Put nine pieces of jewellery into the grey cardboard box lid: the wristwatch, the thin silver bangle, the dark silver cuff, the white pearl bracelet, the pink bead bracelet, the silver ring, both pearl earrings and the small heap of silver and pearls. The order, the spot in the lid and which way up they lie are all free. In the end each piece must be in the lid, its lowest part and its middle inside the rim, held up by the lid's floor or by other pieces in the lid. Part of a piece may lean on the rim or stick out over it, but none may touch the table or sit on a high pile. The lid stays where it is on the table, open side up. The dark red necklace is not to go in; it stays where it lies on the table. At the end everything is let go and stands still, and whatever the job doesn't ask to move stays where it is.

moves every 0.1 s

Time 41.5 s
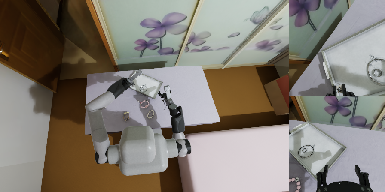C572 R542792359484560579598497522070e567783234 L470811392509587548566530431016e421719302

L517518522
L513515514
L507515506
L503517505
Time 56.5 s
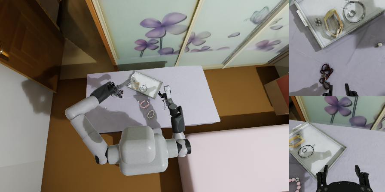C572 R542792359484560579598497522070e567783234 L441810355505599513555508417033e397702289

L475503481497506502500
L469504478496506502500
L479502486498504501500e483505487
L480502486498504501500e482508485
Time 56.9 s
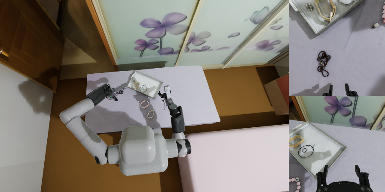C572 R542792359484560579598497522070e567783234 L431811348504600509548507412033e392701284

L478505479497505501500
L472506476497506502500
L480503484498504501500
L479503485498504501500e485508484
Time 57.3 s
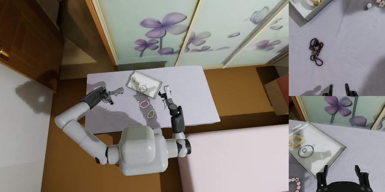C572 R542792359484560579598497522070e567783234 L423812341502600506542504409033e387700279

L475505482497506502500e483511481
L475508479496504501500
L483505484497504500500
L485505487
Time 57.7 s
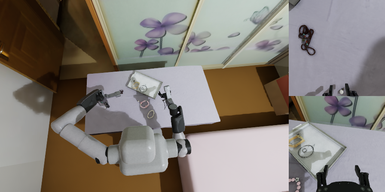C572 R542792359484560579598497522070e567783234 L413814334501600501535501406033e381703272

L487506490e489512486
L489507491e489515486
L493507491
L494505493499501500500
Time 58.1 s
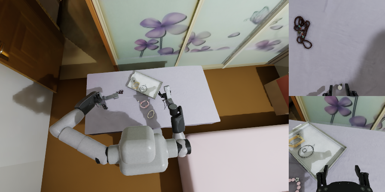C572 R542792359484560579598497522070e567783234 L409816331500600501534501406033e378707268

L494504495
L494504495e496508493
L494504495e495509492
L496505494
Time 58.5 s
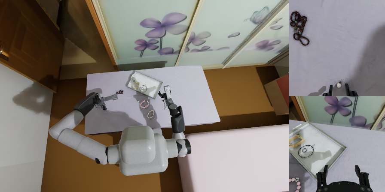C572 R542792359484560579598497522070e567783234 L407817329500600501534501406033e377708266

L497504496
L498502498
L499501499
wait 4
L498503500
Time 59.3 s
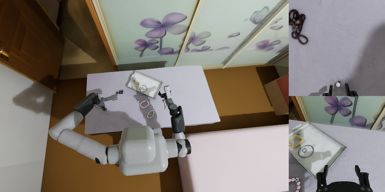C572 R542792359484560579598497522070e567783234 L406818329500600501533501406033e376709265

L495505500
L496509500
L499512500
L501510500
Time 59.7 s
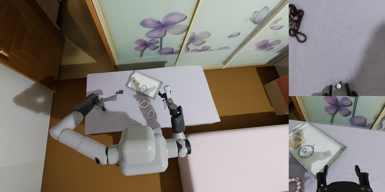C572 R542792359484560579598497522070e567783234 L405821329500600501534501406033e377710266

L501507500
L501504501500500500484
L501504501500500500484
L501502502500501500472
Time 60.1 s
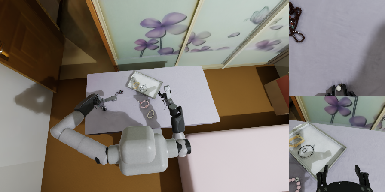C572 R542792359484560579598497522070e567783234 L404823328500600500534500406015e377711266

L502501501500501500480e499505499
L501500501500500500490e499505498
L501500500500499500490
L500500500500500500490
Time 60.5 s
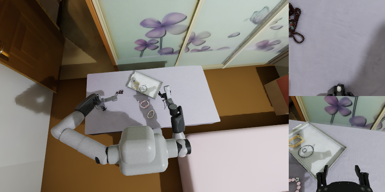C572 R542792359484560579598497522070e567783234 L405824329500600500533500406010e377712266

L500493500
L500486501
L500473502
L500465501
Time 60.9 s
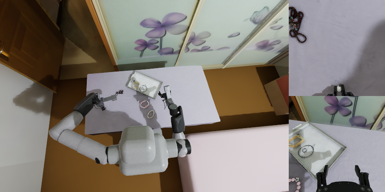C572 R542792359484560579598497522070e567783234 L405818328500600499533499406010e376710265

L500476502
L500491502
hold
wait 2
L509495510502503501490
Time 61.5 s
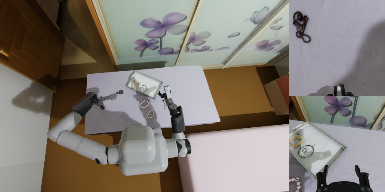C572 R542792359484560579598497522070e567783234 L405812329500600501532500405010e376708263

L520490520504507501490
L527486527505509501490
L517491517503506501490
L516492517503506501490
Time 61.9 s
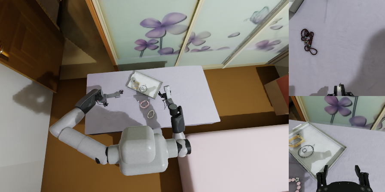C572 R542792359484560579598497522070e567783234 L412809336499600505524505403010e378706268

L520491522503508501490
L527488527504509500490
L517492518503505500490
L517493518503506501490
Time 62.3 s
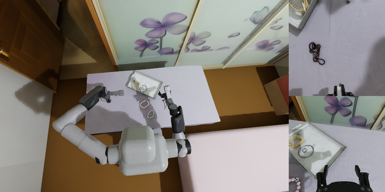C572 R542792359484560579598497522070e567783234 L420805344499600509514509401010e383705275

L521492523504508501490
L528489527504510501490
L517493517503505500490
L517494517503505500490e509504510
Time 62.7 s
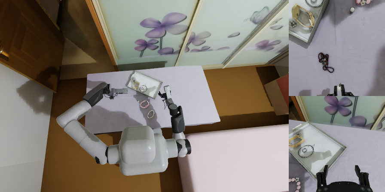C572 R542792359484560579598497522070e567783234 L428802352499599514505514401010e387704280

L521494522504508501490
L529494526504510501490
L519496516502505500490
L518497516502505500490
